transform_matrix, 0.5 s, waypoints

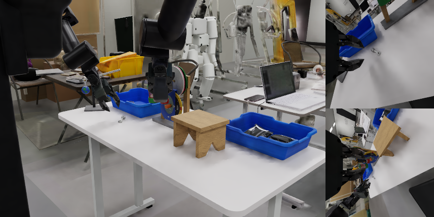R 348 -165 242, 50 58 -64, -75 66 0, 40. L 414 269 70, 56 18 -81, -76 51 -41, 44. Camera -436 -1059 540, 64 71 -30, 75 -67 -1
right matrix: -0.423 -0.755 0.501 0.348 -0.486 0.656 0.578 -0.165 -0.765 0.000 -0.644 0.242; gripper: 0.040
left matrix: -0.338 -0.760 0.556 0.414 -0.843 0.506 0.180 0.269 -0.418 -0.408 -0.812 0.070; gripper: 0.044

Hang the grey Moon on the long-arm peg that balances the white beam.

right matrix: -0.423 -0.755 0.501 0.348 -0.486 0.655 0.578 -0.165 -0.765 0.000 -0.644 0.242
left matrix: -0.754 -0.544 0.368 0.436 -0.490 0.839 0.238 0.226 -0.439 -0.001 -0.899 0.056
